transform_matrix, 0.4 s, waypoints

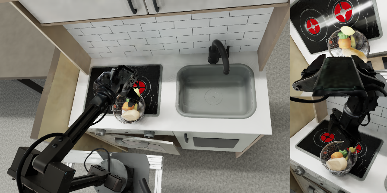R 222 -26 124, 0 34 -94, -40 -86 -31, 49. Camera -9 -250 737, 35 23 -91, 6 -97 -23
matrix: 0.915 -0.404 -0.002 0.222 -0.379 -0.861 0.338 -0.026 -0.138 -0.308 -0.941 0.124; gripper: 0.049

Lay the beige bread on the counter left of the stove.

matrix: 0.643 -0.764 -0.044 0.217 -0.656 -0.579 0.484 -0.033 -0.396 -0.283 -0.874 0.121; gripper: 0.039
